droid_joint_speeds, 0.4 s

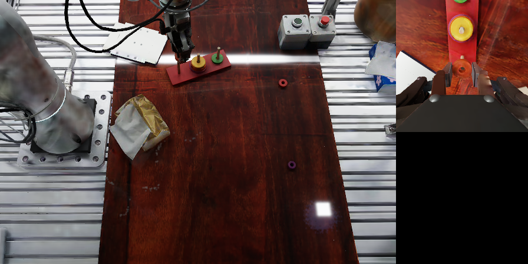R joints -37 -24 69 145 -43 56 48, 308 174 97, 0 0 -100, 36 -93 0, 30. Camera 360 -353 847, -1 38 -93, 100 0 0

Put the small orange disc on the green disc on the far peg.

[0.16, -0.12, -0.14, -0.15, -0.08, -0.07, 0.04, 1.00]
